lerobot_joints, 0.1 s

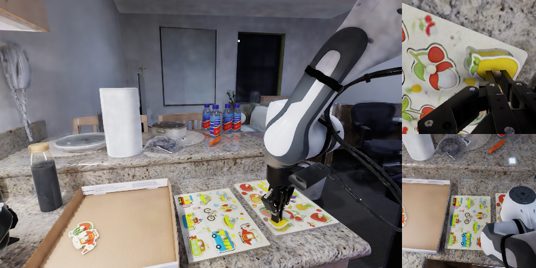R joints -3 -7 2 -162 -1 154 -9, 361 -5 31, -3 0 -100, -18 98 1, 12. Camera 10 421 413, 87 -43 -25, -44 -90 0
{"j1.pos": -2.8, "j2.pos": -7.2, "j3.pos": 2.5, "j4.pos": -162.0, "j5.pos": -0.7, "j6.pos": 153.8, "j7.pos": -9.0, "grip.pos": 13}

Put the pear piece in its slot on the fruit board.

{"j1.pos": -3.4, "j2.pos": -8.0, "j3.pos": 2.3, "j4.pos": -163.8, "j5.pos": -2.0, "j6.pos": 155.9, "j7.pos": -8.2, "grip.pos": 0}
